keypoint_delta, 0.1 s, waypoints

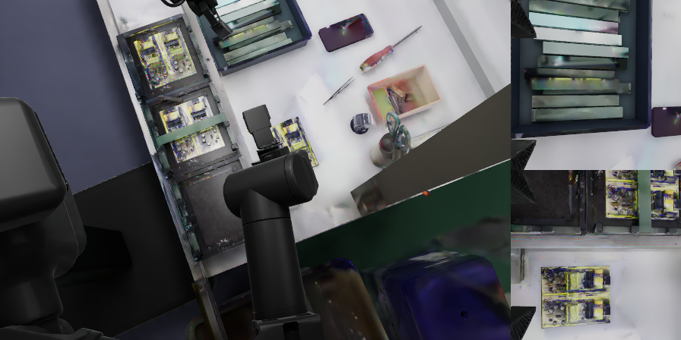R 29 920 200, -10 97 24, 93 0 36, 108. L -80 924 586, 35 93 14, 38 -1 -93, 108. Camera 1076, 0 98 20, 100 0 0

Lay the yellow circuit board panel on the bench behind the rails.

R500498501505501500496501500 L499500500499501505503501497
